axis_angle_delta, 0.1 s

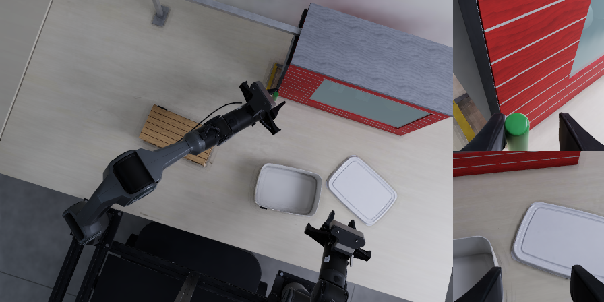R 234 -319 178, 77 -6 -64, -8 -100 -1, 48. L 495 -66 113, 72 -52 -46, -59 -81 0, 38. Camera 180 -35 1232, 12 4 -99, 34 -94 0

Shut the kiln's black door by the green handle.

right position: 0.0 0.0 0.0; gripper: 4.7
left position: -1.8 1.5 0.9; rotation: 0.51 0.50 0.70 0.5; gripper: 3.8
